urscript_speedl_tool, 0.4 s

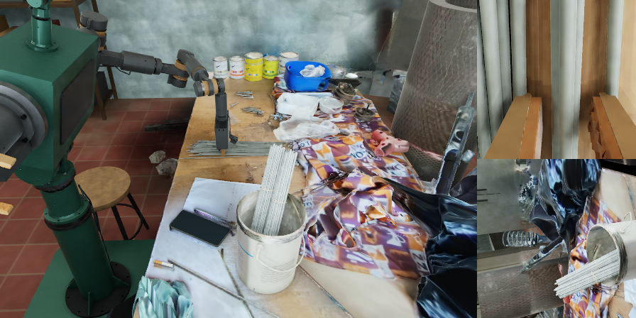R -297 276 329, 92 39 3, -39 92 -3, 72. L -60 757 1099, 1 100 0, 0 0 -100, 14. Camera 772, 0 58 81, 100 0 0

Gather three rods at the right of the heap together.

speedl(in_tool([0.000, 0.000, 0.000, 0.00, 0.00, 0.00]), a=5) # right
rq_move(2) # right
speedl(in_tool([0.000, 0.000, 0.003, 0.00, 0.00, -0.02]), a=5) # left
rq_move(248) # left
